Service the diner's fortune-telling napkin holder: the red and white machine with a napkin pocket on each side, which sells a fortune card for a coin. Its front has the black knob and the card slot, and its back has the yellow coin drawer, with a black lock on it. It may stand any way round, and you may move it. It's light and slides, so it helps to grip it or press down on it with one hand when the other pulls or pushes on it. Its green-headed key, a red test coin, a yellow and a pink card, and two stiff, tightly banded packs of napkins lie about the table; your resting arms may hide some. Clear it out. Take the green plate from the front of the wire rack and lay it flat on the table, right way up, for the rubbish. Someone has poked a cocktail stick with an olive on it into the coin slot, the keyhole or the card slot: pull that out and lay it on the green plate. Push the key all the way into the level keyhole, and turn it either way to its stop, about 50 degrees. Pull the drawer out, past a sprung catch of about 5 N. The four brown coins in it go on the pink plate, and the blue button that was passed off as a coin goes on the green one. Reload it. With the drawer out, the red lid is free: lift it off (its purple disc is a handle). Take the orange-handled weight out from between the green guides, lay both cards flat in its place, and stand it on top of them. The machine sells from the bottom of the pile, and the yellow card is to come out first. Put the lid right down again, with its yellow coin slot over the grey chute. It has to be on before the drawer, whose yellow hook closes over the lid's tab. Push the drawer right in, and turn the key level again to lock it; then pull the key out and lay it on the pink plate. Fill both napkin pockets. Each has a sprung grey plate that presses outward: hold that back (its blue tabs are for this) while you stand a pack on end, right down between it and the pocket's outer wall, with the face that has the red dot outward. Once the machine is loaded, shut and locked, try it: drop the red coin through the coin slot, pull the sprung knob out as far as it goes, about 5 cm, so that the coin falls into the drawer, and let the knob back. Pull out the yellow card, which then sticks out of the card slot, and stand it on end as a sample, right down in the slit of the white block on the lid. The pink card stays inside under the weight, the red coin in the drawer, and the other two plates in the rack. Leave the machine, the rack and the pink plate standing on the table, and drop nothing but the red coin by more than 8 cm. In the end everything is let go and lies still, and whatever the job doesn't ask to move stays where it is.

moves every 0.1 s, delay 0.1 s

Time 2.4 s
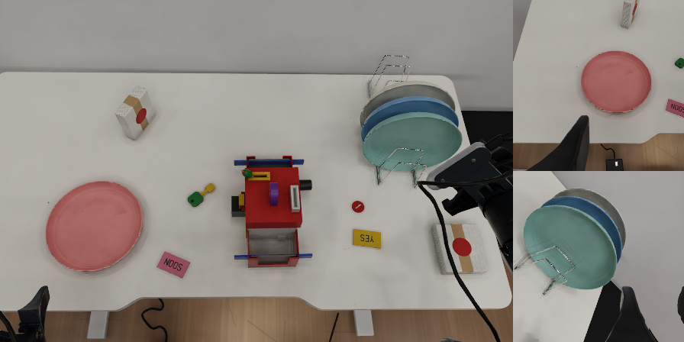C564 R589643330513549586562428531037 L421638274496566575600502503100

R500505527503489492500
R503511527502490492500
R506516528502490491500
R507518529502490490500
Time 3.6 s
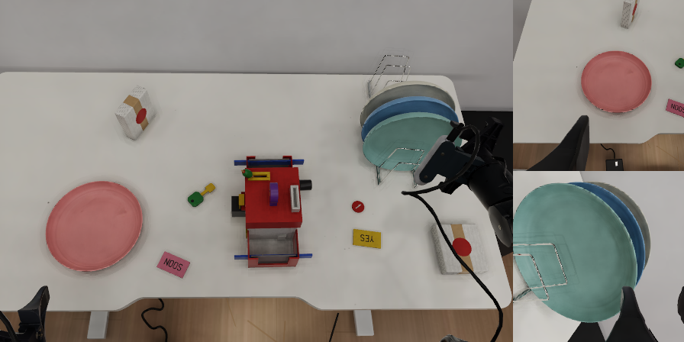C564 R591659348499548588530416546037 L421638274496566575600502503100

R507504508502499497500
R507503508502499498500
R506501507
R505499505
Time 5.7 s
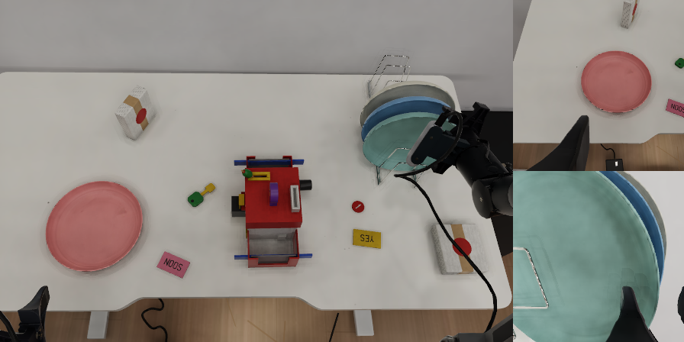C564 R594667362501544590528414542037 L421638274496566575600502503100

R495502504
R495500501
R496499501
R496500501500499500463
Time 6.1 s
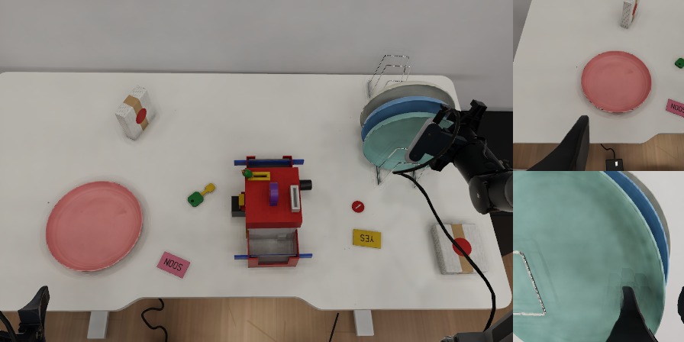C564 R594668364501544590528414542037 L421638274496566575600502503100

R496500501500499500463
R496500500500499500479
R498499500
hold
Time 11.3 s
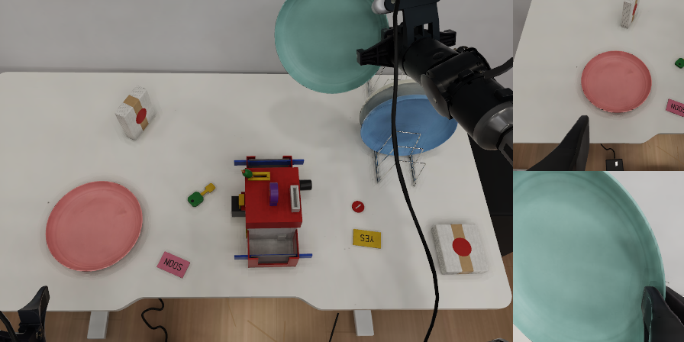C564 R555627379493554584598490515004 L421638274496566575600502503100

R456499517495507523497
R455500516494507524497
R454500514494506523497
R453501512493506523497
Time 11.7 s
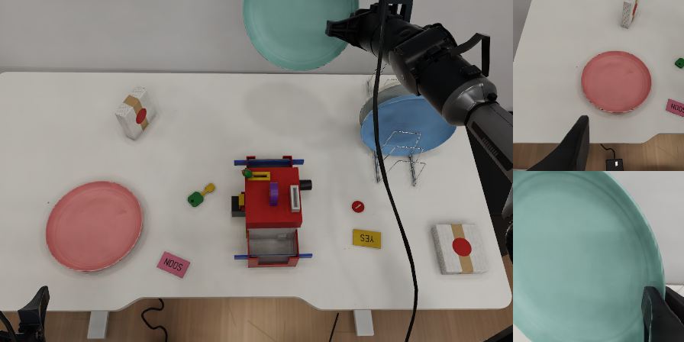C564 R541624384486555582599516506004 L421638274496566575600502503100

R452502509493505523497
R452502507492505523497
R465503505494503515497
R465503503494504515497
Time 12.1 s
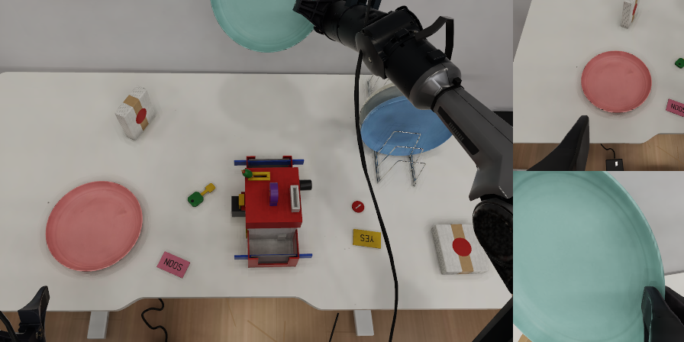C564 R527623387478557579592540497004 L421638274496566575600502503100

R461503503494504516497
R468503502495503513497
R464503500494503514497
R460503499493503516497
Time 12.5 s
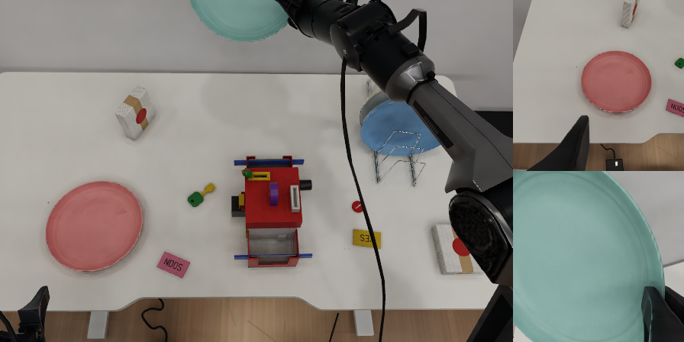C564 R516623388472558577583555489004 L421638274496566575600502503100

R467504499494503513497
R463504497493502514497
R459505496492503515497
R467504496493502512497
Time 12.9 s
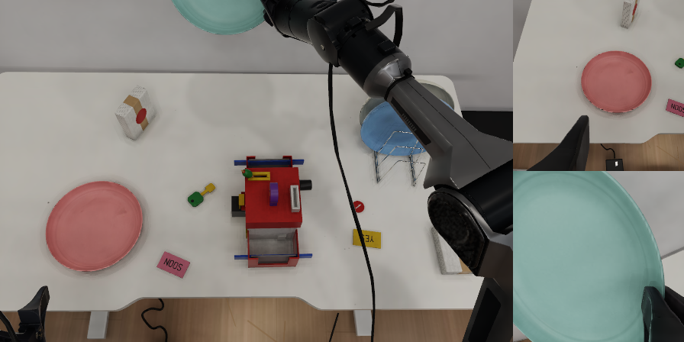C564 R507623388467559574573565481004 L421638274496566575600502503100

R466510494492502512497
R466515494491502512497
R470525494489503511497
R473533493487502509497
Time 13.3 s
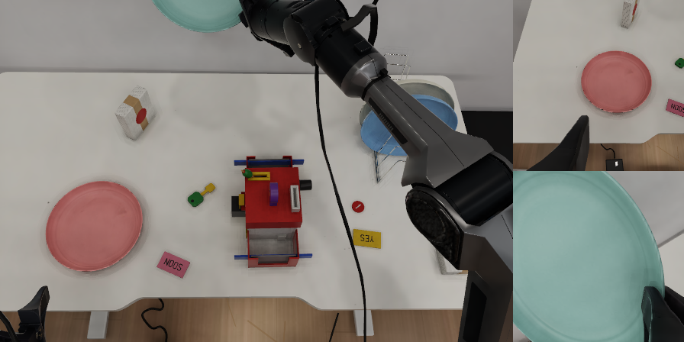C564 R497625386461560570562573471004 L421638274496566575600502503100

R484542495488502505497
R493546497489501502497
R497539498492501500497
R502541500493500498497
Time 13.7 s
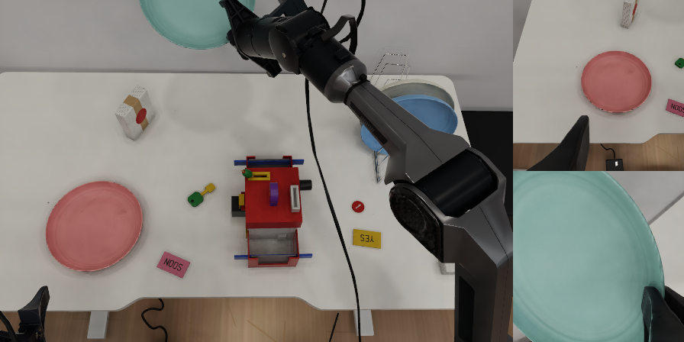C564 R492638383459568561556572458004 L421638274496566575600502503100

R505544501493500498497
R509548503493499497497
R506536503496499497497
R507536502496499497497
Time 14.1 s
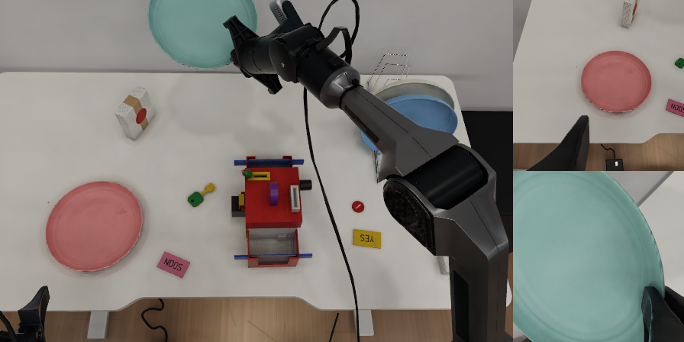C564 R494649383460573556557567452004 L421638274496566575600502503100

R507539502495499497497
R509545503494499496497
R507536502496499497497
R508539501495499496497
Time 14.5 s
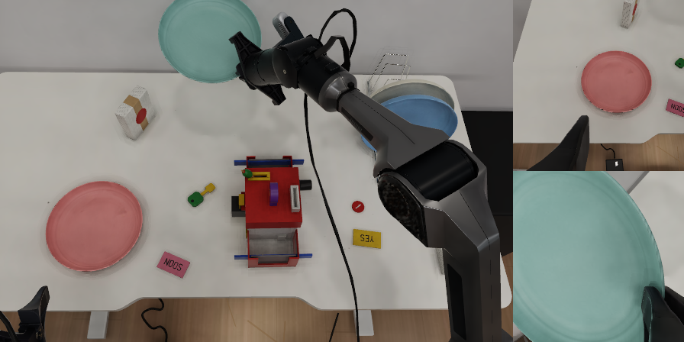C564 R497661383462578550559562447004 L421638274496566575600502503100

R508541501494499496497
R510546502494499496497
R508535502495499497497
R508535501495499497497
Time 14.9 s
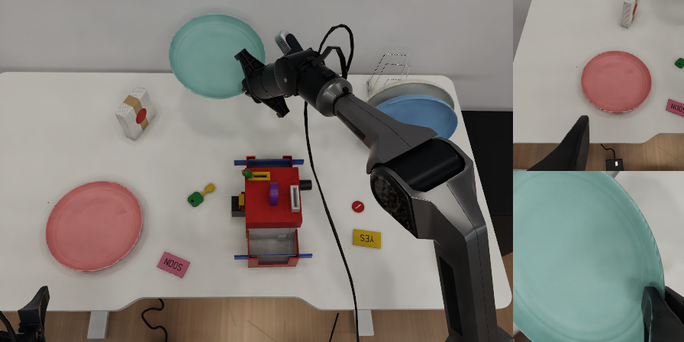C564 R499672383465582545560557444004 L421638274496566575600502503100

R508537501495499497497
R509543501494499496497
R508534501495499497497
R509536500494499497497
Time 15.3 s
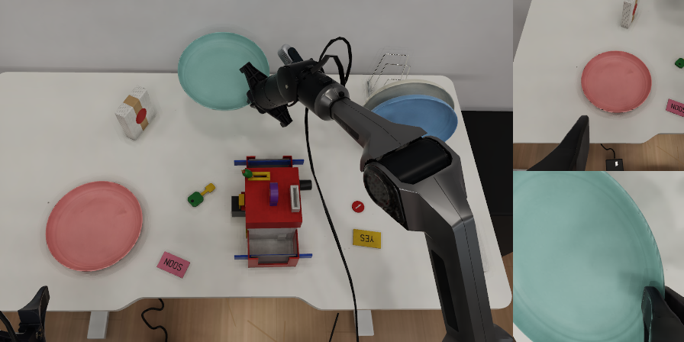C564 R502685383467586539561551440004 L421638274496566575600502503100

R509538501494498497497
R510543501493498496497
R509546499494499496497
R507543498495499497497
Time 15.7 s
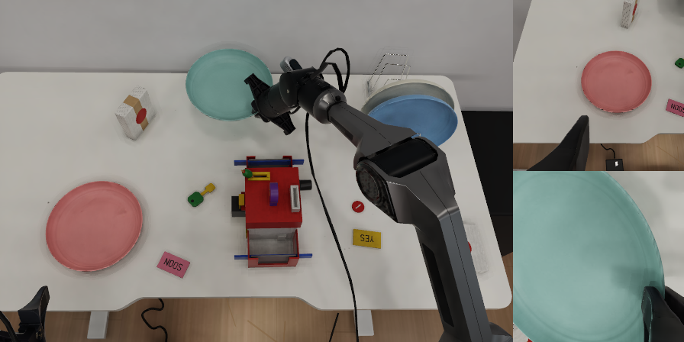C564 R505694383468589533563546437004 L421638274496566575600502503100

R504536499497499498497
R502524500
R501519501
R500516503
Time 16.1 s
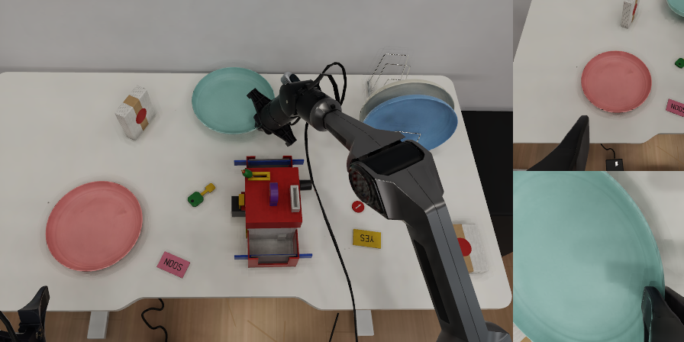C564 R506705382470591529563541435004 L421638274496566575600502503100

R500516503
R501516502
R501514502
R501513502
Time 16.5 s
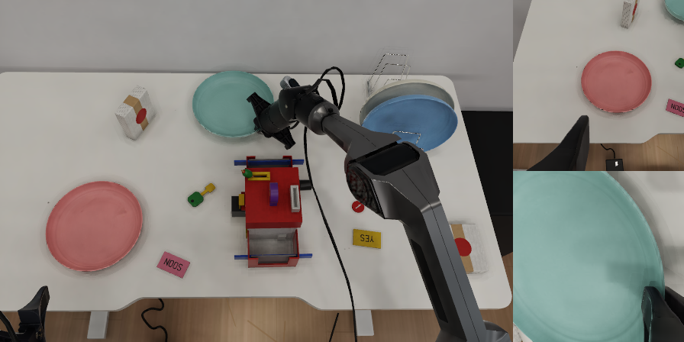C564 R506708382470591529563542435004 L421638274496566575600502503100

R501513502
R501513502
R501511502
R501509501
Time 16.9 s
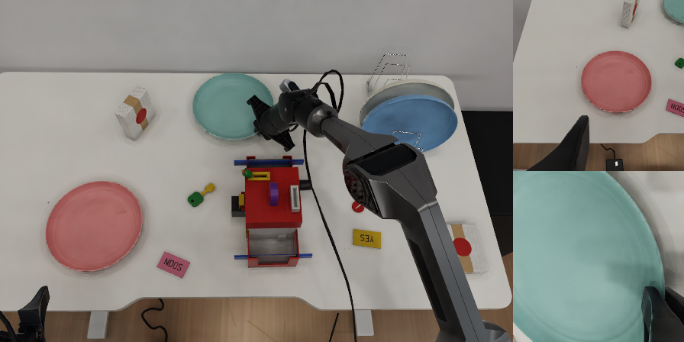C564 R506711383470591530563542435004 L421638274496566575600502503100

R502508500
R502508500
R502508500
R502508500
R502507499
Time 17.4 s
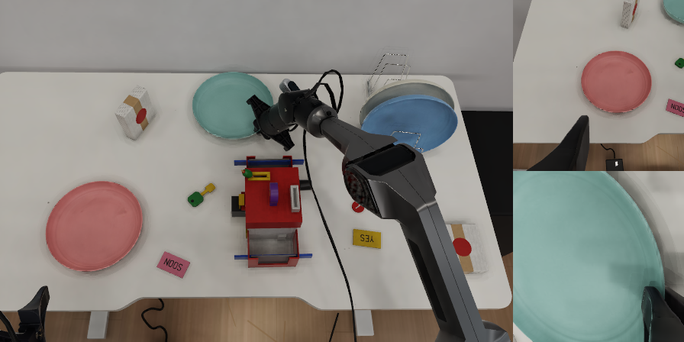C564 R506711383469590530563543436004 L421638274496566575600502503100

R502507498
R502506497
R502505497
R502505497
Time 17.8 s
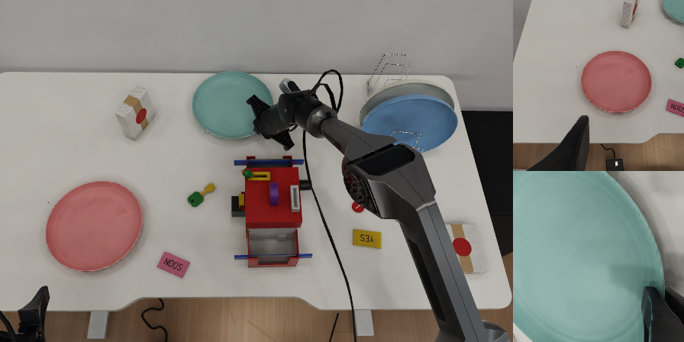C564 R506711384469590531563544436004 L421638274496566575600502503100

R501505497
R501504497
R501504497
R501504498
R501504498
R501503498
R501503498
R501503498
R501503498
R501503498
R501503498
R501502498
R501502498
R501503498
R501502499499500499531
R500502499499500499531
R500500499500500500521
hold
R501500498
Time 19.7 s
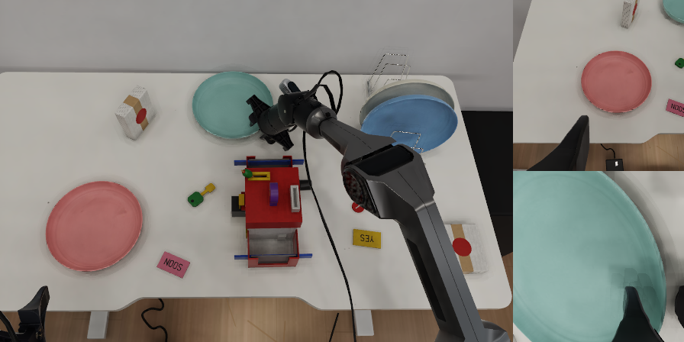C564 R506712384469590532563544436033 L421638274496566575600502503100

R501501497
R501500498
R501500498
hold
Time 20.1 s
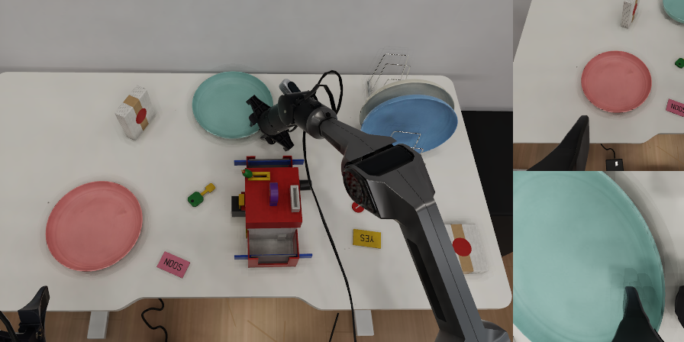C564 R506712384469590532563544436033 L421638274496566575600502503100

R504488495
R508476490
R509464487499501501500
R506452490500503503500
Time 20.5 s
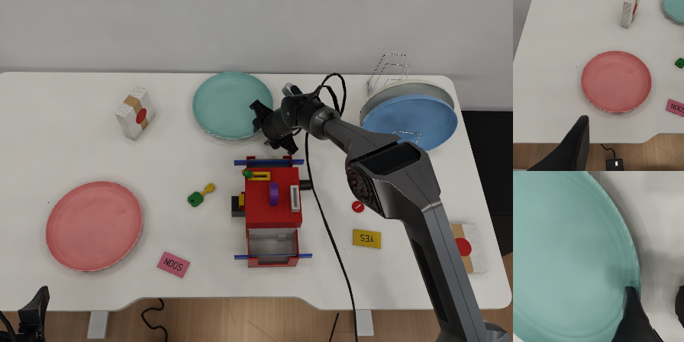C564 R509712379472592527565539435033 L421638274496566575600502503100

R498439488498507507500
R491431485496511510500
R487438480492515512500
R486447478490516513500
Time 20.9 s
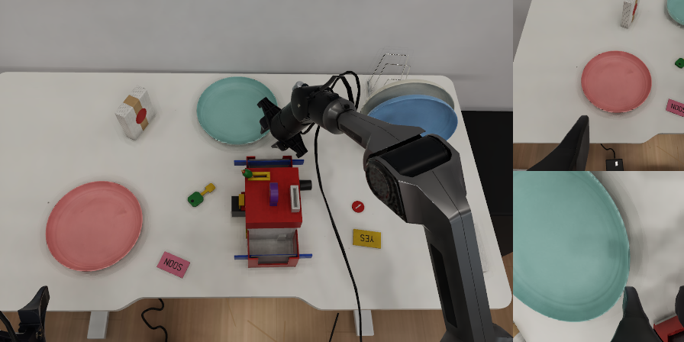C564 R512699371471593521560535428033 L421638274496566575600502503100

R486454476489517513500
R486458475489516513500
R485458475489516513500
R485458475489516513500
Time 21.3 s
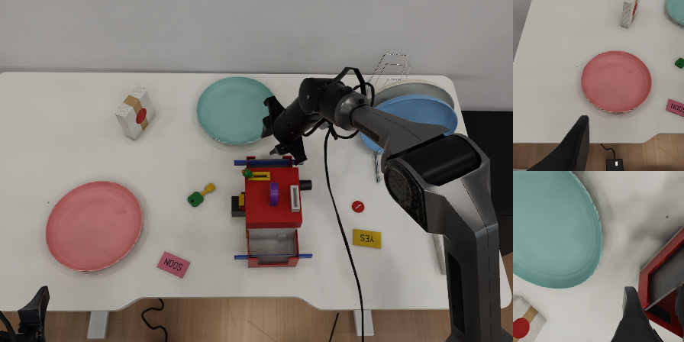C564 R511689359464593510540524411033 L421638274496566575600502503100

R485458475489516513500
R485458474489516513500
R486458475489517512500
R487458475489517512500
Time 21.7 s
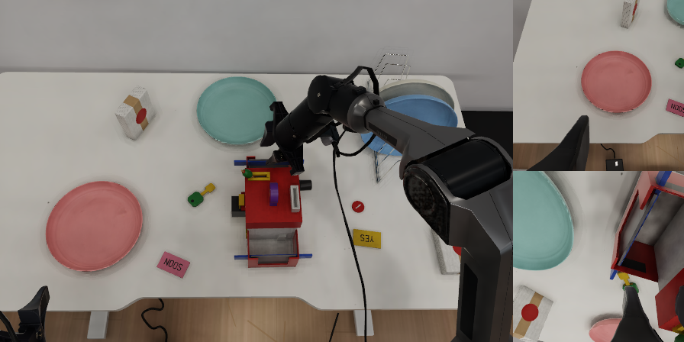C564 R510682350458591502524514404033 L421638274496566575600502503100

R487457475488516512500
R486456474488515512500
R488464485493511509500
R489473496498507506500
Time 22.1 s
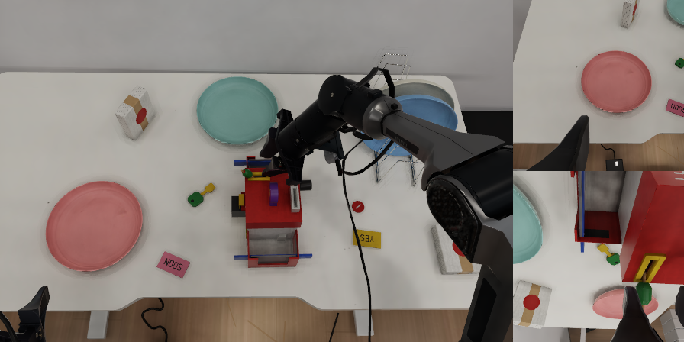C564 R508674339450586495507498400033 L421638274496566575600502503100

R491479504502504504500
R492482506503502504500
R492482506504502504500
R492482506504502504500
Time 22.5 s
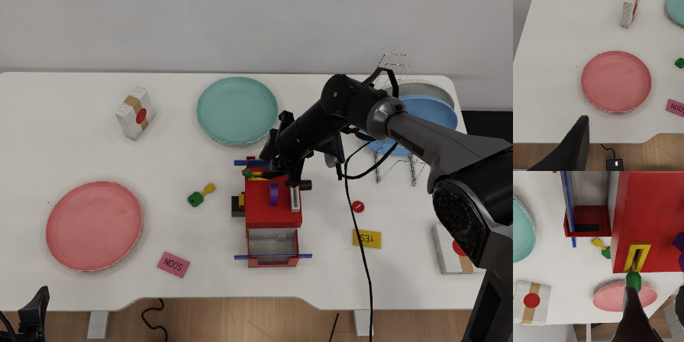C564 R508672338448585494504496400033 L421638274496566575600502503100

R493485506503501503500
R495490505503501502500
R496494504
R498496503
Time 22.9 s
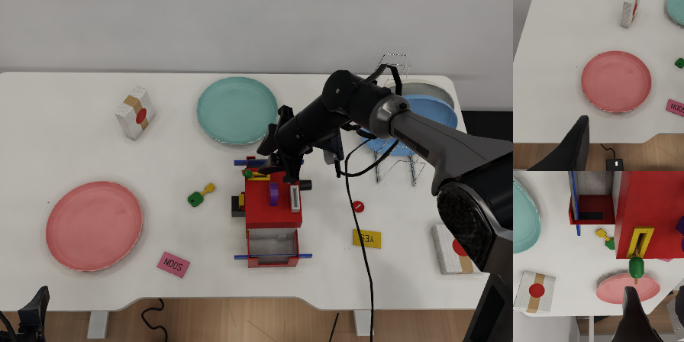C564 R506669339446584496503497400033 L421638274496566575600502503100

R499499502
R500499502
hold
R492513501499500500500
R484526500498500501500
R484527500
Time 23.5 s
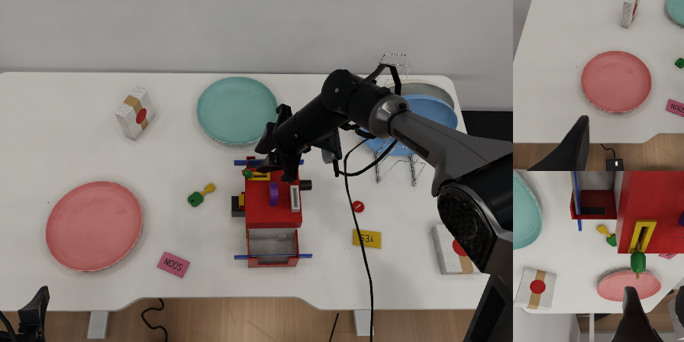C564 R504669339445583497503498400033 L421638274496566575600502503100

R486530498
R487528499
R489525499
R491522499
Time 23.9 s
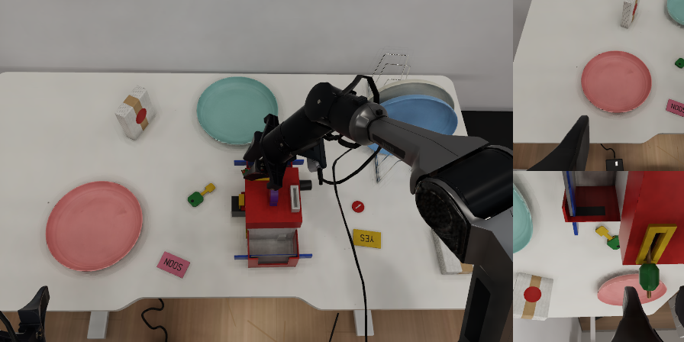C564 R499677339445583496502497400033 L421638274496566575600502503100

R495515499
R498510499
R500508499
R500507499
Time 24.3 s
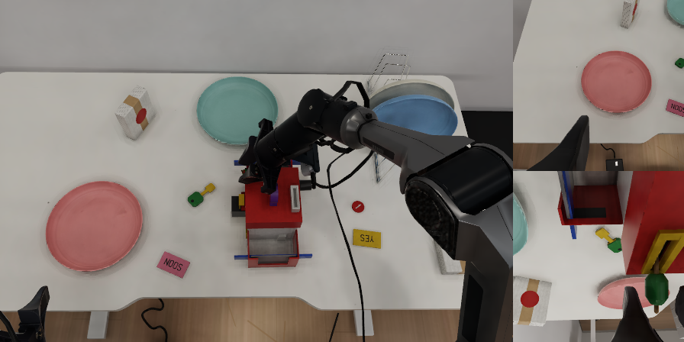C564 R498679339445583496502497400033 L421638274496566575600502503100

R501507499499499499475
R501508499499499499475
R501507499499499499488
R501505499499499500495
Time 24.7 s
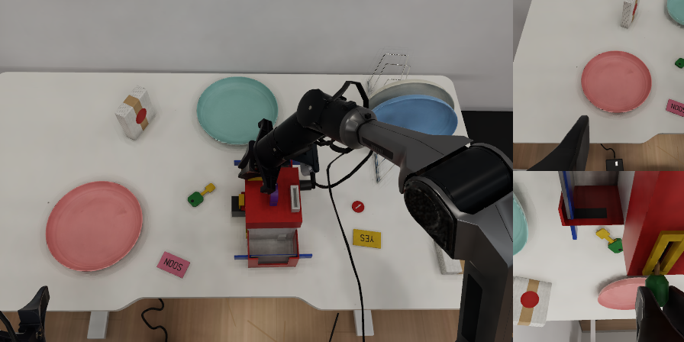C564 R498679339445583496502497400014 L421638274496566575600502503100

R501505499499499500495
R501505499499499499495
R496497499499500499504
R491489499
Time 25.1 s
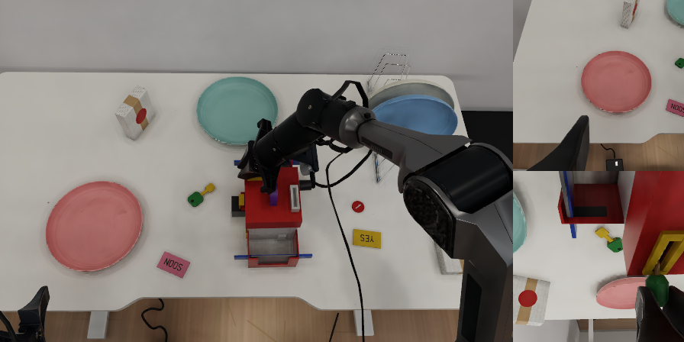C564 R497679339444583495503497400014 L421638274496566575600502503100

R486483499
R482477499
R479472500
R479470499
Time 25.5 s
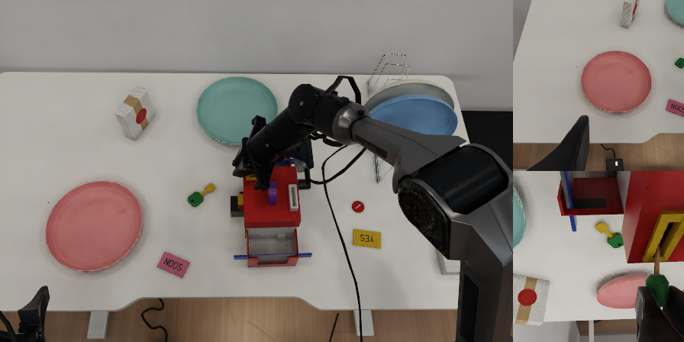C564 R493676339446584495503495400014 L421638274496566575600502503100

R480470499501500502490
R481470499
R486476499501500501504
R492483499
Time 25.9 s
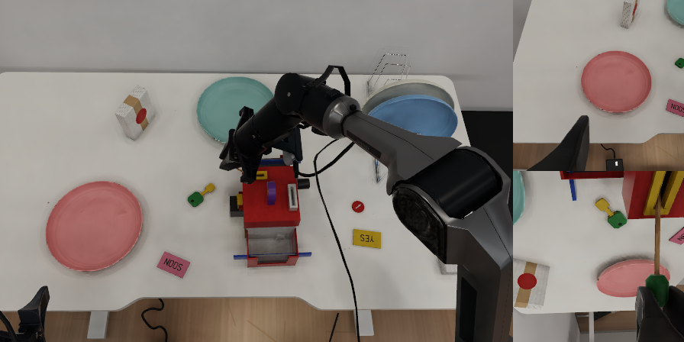C564 R488669339445584495503496400014 L421638274496566575600502503100

R497489498
R498492498500500501490
R498492499
R499492499501500501504
